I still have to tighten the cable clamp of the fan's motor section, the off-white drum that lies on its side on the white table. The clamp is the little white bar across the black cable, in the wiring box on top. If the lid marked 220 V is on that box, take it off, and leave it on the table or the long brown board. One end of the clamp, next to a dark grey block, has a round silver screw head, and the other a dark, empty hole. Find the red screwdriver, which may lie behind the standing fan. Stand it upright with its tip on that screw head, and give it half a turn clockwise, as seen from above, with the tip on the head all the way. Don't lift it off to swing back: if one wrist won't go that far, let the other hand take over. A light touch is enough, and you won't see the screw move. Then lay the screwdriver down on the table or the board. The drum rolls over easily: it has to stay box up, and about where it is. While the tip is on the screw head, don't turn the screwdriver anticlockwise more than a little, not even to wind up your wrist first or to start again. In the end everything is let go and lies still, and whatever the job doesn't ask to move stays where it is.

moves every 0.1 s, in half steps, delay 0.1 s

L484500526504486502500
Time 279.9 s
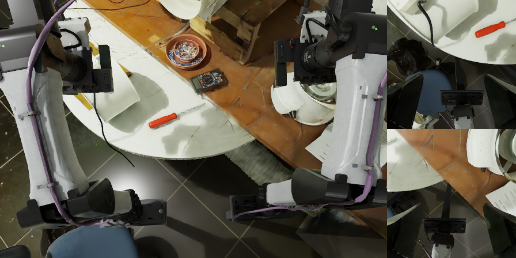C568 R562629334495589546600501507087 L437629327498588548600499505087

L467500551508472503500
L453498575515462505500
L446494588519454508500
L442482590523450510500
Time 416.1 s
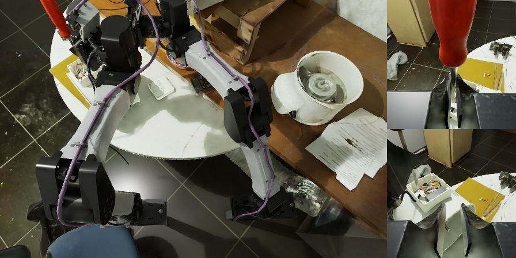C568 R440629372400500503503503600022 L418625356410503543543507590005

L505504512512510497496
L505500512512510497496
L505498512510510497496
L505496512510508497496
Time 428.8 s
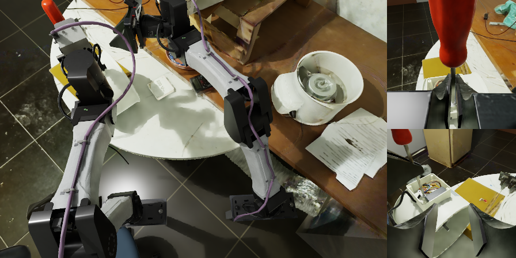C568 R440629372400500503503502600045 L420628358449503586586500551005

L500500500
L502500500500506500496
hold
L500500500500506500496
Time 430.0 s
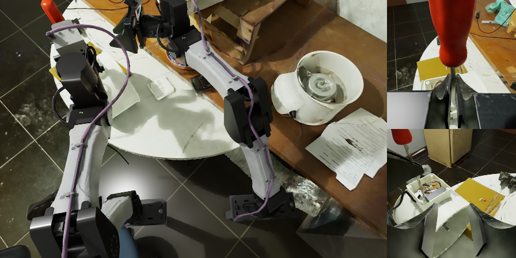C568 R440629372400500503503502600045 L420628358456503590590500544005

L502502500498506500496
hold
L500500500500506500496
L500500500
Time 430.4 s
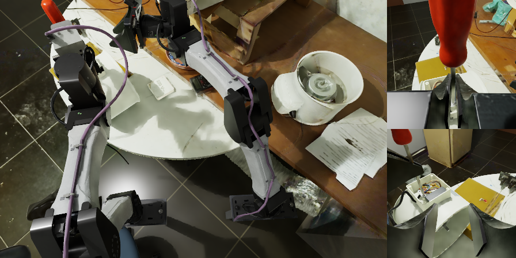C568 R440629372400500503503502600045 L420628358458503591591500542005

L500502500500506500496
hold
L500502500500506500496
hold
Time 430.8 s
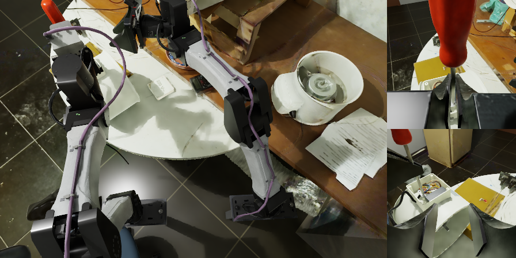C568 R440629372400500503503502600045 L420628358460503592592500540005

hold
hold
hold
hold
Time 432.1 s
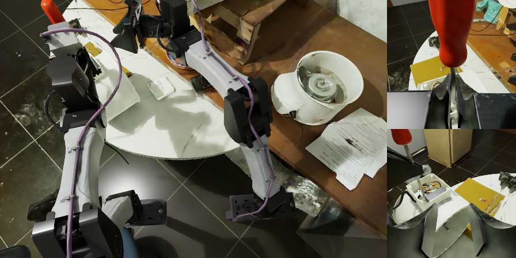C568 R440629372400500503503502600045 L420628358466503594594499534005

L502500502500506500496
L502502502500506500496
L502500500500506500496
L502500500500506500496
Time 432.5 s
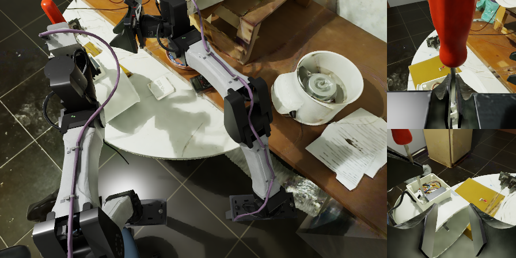C568 R440629372400500503503502600045 L421628359468503595595500532005

L502500500498506500496
L502502500498506500496
L502500500498506500496
L502502500500506500496
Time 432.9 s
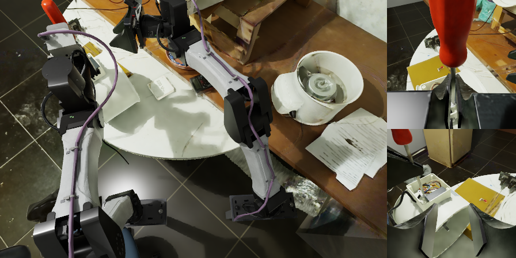C568 R440629372400500503503502600045 L421628359471503596596500529005

hold
L502502500500506500496
hold
L500502500500506500496
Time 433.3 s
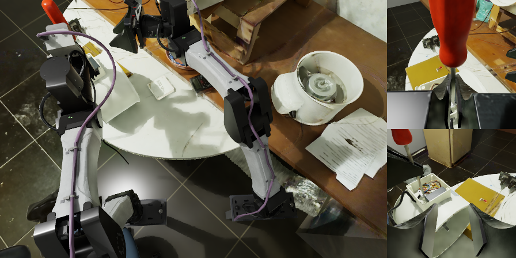C568 R440629372400500503503502600045 L421628359473503596596500527005

hold
L500502500500506500496
hold
L500502500500506500496
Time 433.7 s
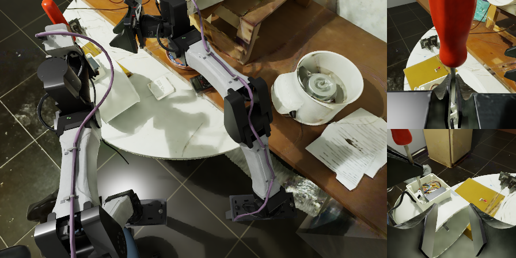C568 R440629372400500503503502600045 L421628359476503597597500524005

hold
L500502500500506500496
hold
L500502500500506500496
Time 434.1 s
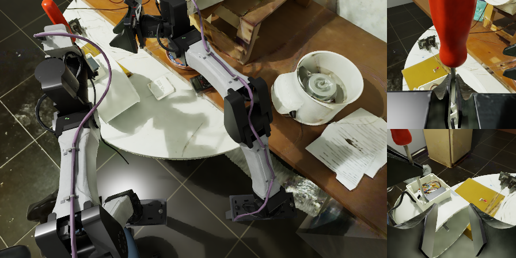C568 R440629372400500503503502600045 L421628359479503598598500521005

hold
L500502500500506500496
hold
L498502502500504500496
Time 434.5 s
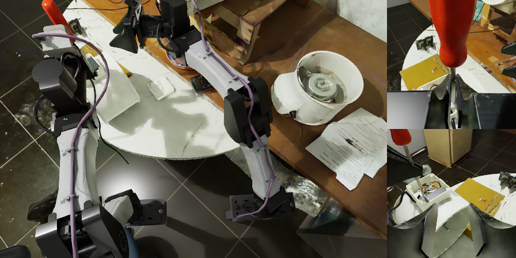C568 R440629372400500503503502600045 L421628358482503598598499518005

L498502502500504500496
L498502502500504500496
L498502502500506500496
hold
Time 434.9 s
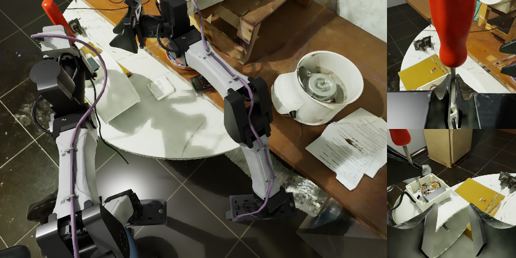C568 R440629372400500503503502600045 L422628358484503599599499516005

L498502502500504500496
L498502504500504500496
L498502504500504500496
L496502504500506500496
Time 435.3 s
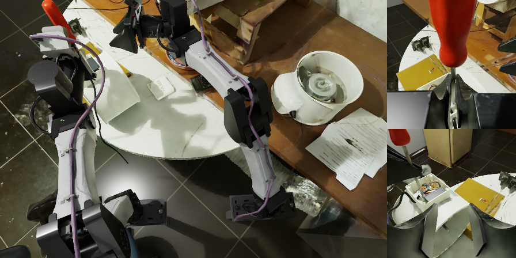C568 R440629372400500503503502600045 L422628358487503599599499513005

L496502504
L498502504498506500496
hold
L500502502498506500496
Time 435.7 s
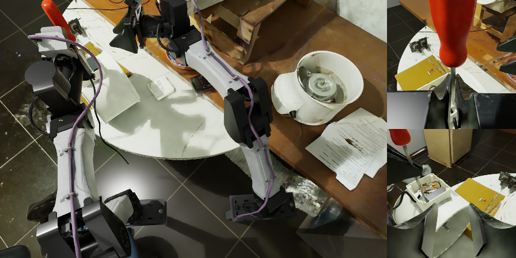C568 R440629372400500503503502600045 L422628358489502599599499511005

hold
L498502502498506498496
L498502504
L498502504498506498496
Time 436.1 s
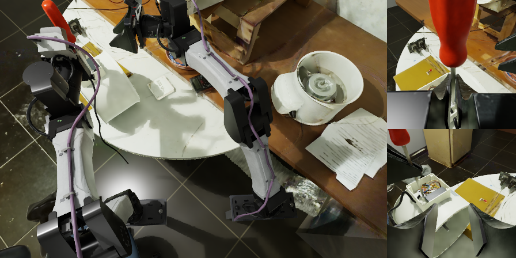C568 R440629372400500503503502600045 L422628358492502600600499508005

L498502504
L498502504498506498496
L498502504
L498502504498506498496
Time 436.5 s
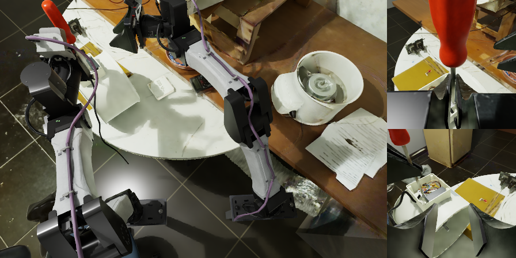C568 R440629372400500503503502600045 L422628358495501600600500505005

L498502504496504498496
L498502504496506498496
L498502504496504498496
L498502504496506498496
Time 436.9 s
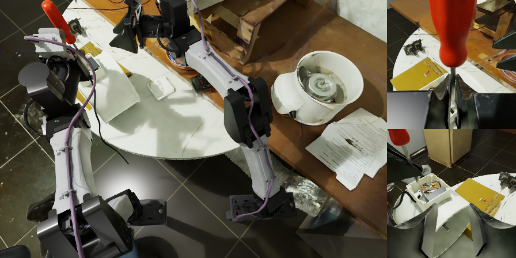C568 R440629372400500503503502600045 L422628358497501600600500503005

L498502504496506498496
L498502504
L498502504
L498502504
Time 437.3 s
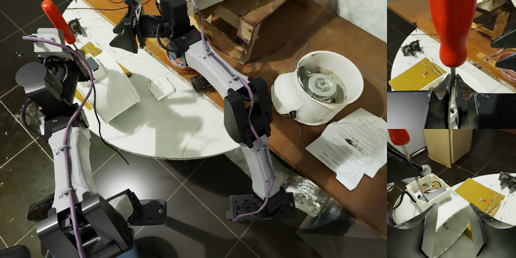C568 R440629372400500503503502600045 L422628358499501600600500501005

hold
hold
hold
hold
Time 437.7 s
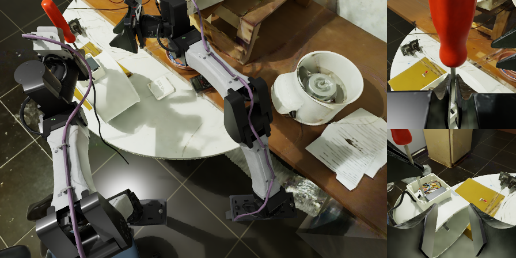C568 R440629372400500503503502600045 L422628359500502600600499500005

hold
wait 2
L500502500500502500496
hold
L500502500500504500496
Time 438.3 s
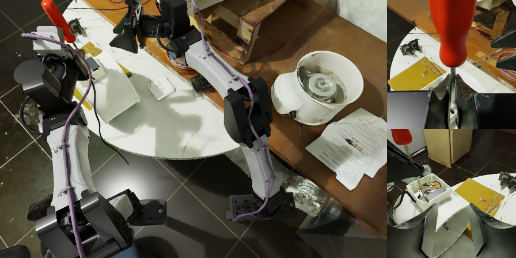C568 R440629372400500503503502600045 L422628359500503600600499500005

L500500500500506500496
L500502500500506500496
hold
L500500500500506500496
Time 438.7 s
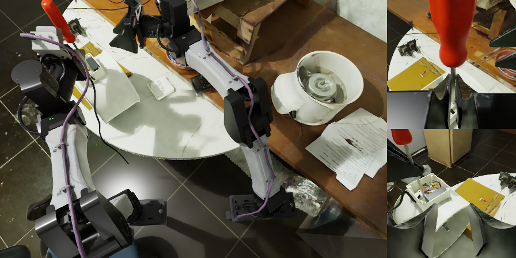C568 R440629372400500503503502600045 L422628359503503600600499497005

hold
L500500500500506500496
hold
L500502500500506500496
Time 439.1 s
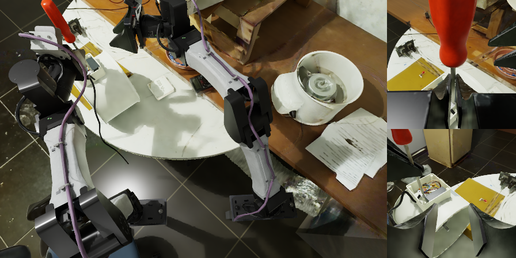C568 R440629372400500503503502600045 L422628359506503600600499494005

hold
L500500500500506500496
hold
L500500500500506500496
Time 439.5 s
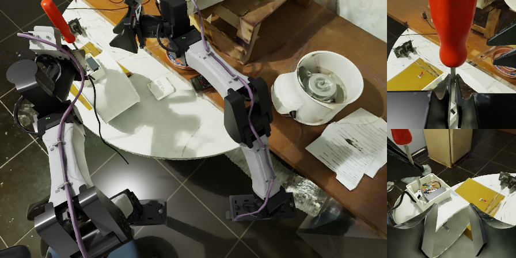C568 R440629372400500503503502600045 L422628359508503600600498492005

L500502500500506500496
L500502500500506500496
L500500500502506502496
hold
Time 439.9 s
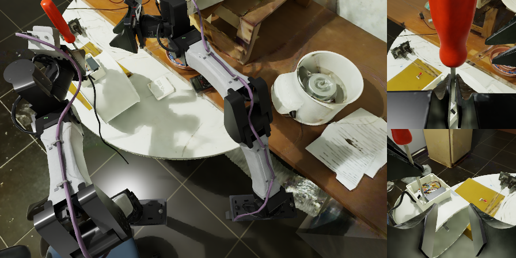C568 R440629372400500503503502600045 L422628359511503599599498489005

L500502500500506500496
hold
L500502500500506500496
hold
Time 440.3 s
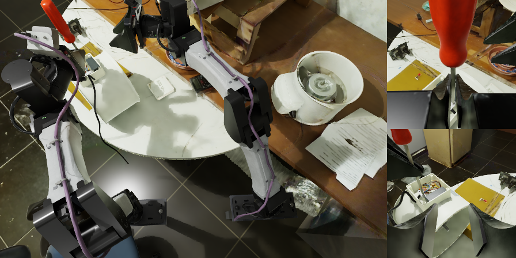C568 R440629372400500503503502600045 L422628359514503599599498486005

L500502500500506500496
hold
L500502502500506500496
L500502500
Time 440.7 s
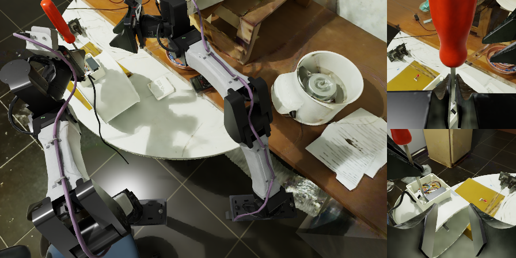C568 R440629372400500503503502600045 L422628359516502599599499484005

L500502500500506500496
L502502500500506500496
L500502502500506500496
L500502502
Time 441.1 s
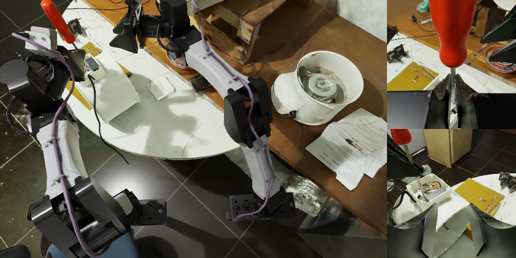C568 R440629372400500503503502600045 L423628359519502598598499481005

L500502502498506500496
L500502500498506500496
L500502500498506500496
L502502500500506500496
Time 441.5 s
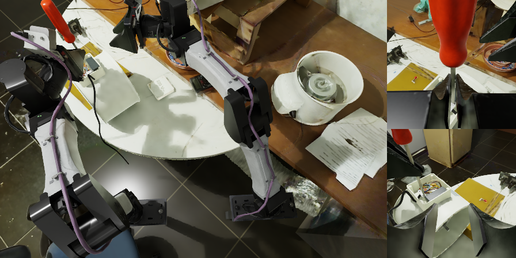C568 R440629372400500503503502600045 L423628359522502598598499478005

hold
L502502500500506498496
L500502500498506498496
L502502500498506498496
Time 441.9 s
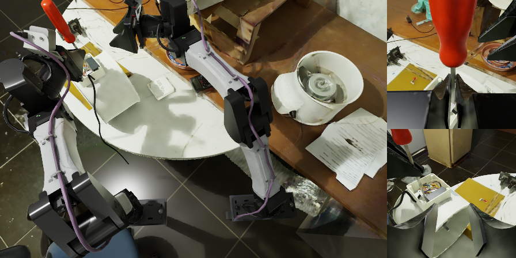C568 R440629372400500503503502600045 L423628359525502597597499475005

L502502500500506498496
hold
L502502498500506498496
L500502500498506498496
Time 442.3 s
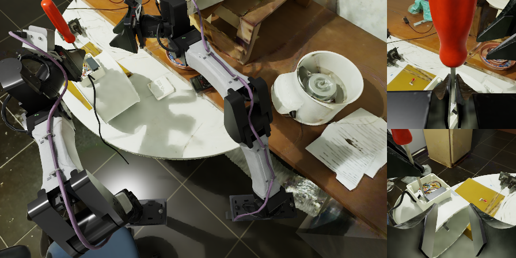C568 R440629372400500503503502600045 L423628359527502596596499473005

L500502500498506498496
L502502500498506498496
hold
L502502498500506500496
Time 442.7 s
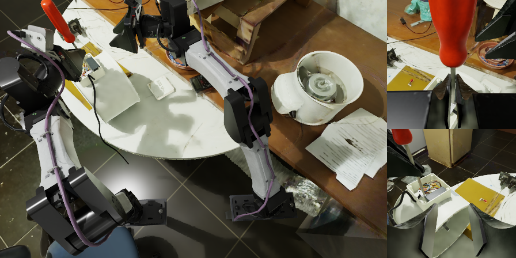C568 R440629372400500503503502600045 L423628359529502596596499471005

L502502498500506500496
L502502500500506500496
L500502500500506500496
L500502500500506500496
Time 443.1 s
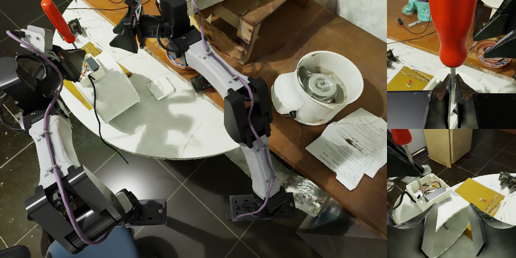C568 R440629372400500503503502600045 L423628359532502595595499468005

L500502500500506500496
L500502500500506500496
hold
hold
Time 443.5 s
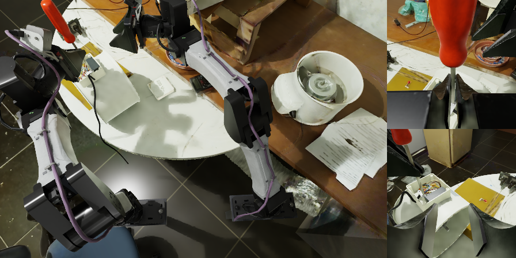C568 R440629372400500503503502600045 L423628359535502594594499465005

hold
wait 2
L500500500
L500500500498502500496
L500500500498504500496
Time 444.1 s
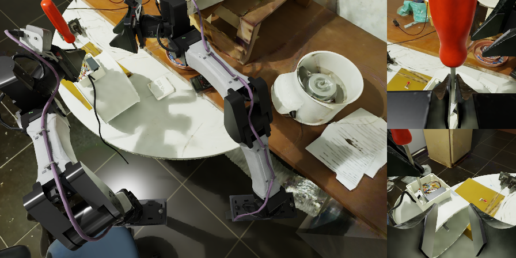C568 R440629372400500503503502600045 L423628359536502593593499464005

L502498500500506500496
hold
L502498498500506500496
L502498498
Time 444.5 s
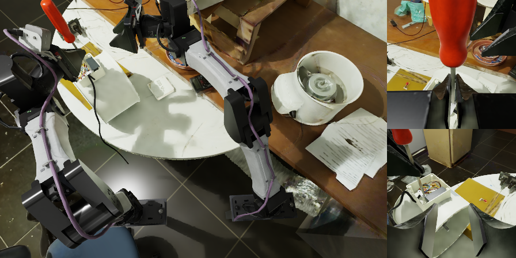C568 R440629372400500503503502600045 L423628359538502593593499462005

L502498498500506500496
L502498498
L504496498500506500496
L502498500500506500496
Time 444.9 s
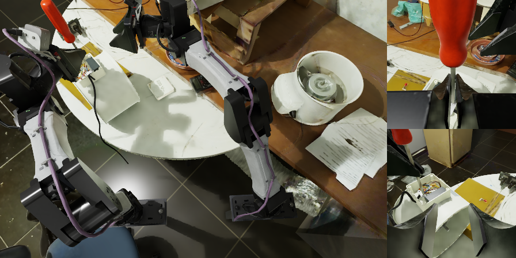C568 R440629372400500503503502600045 L423628358540502592592498460005

L502496500500506500496
L502496500500506502496
L502496498500506502496
L502496498502506500496
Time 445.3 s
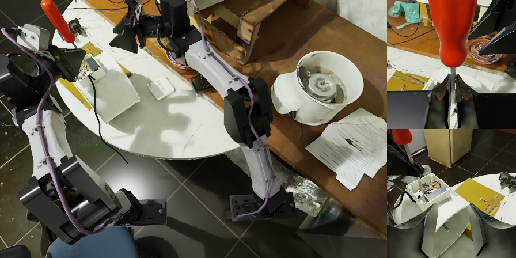C568 R440629372400500503503502600045 L423628359543502590590498457005

L502496498502506500496
hold
L500498500500506500496
hold
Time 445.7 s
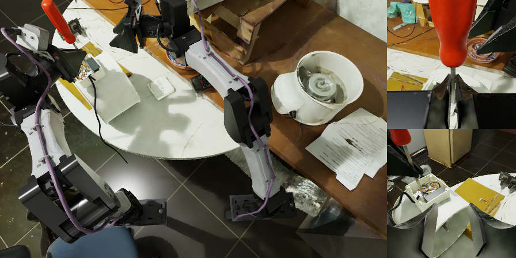C568 R440629372400500503503502600045 L424628358545502589589498455005

L500498502500506500496
hold
L502498500500506500496
hold
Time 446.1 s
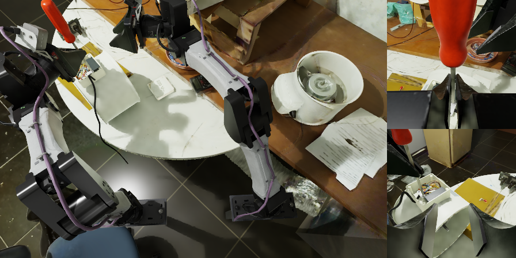C568 R440629372400500503503502600045 L424628358548502588588498453005

L502498500500506500496
L502498500500506500496
L502498500502506500496
hold
